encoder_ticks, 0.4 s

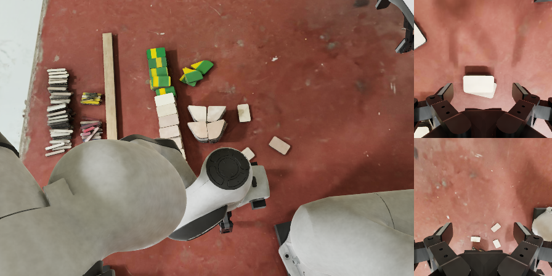R joints -8 -37 -14 -145 -9 107 29, 323 -427 357, -2 0 -100, -100 -1 2, 85. L joints -66 13 -2 -156 1 169 -21, 139 -82 30, -1 1 -100, -100 6 1, 85. Camera 6 -21 966, 30 -7 -95, -23 -97 0
1958,1630,1892,401,1945,3268,2374,85,1294,2193,2022,268,2059,3965,1811,85

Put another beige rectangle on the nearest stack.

1958,1630,1892,401,1945,3268,2374,85,1311,2208,2018,273,2082,3982,1814,85
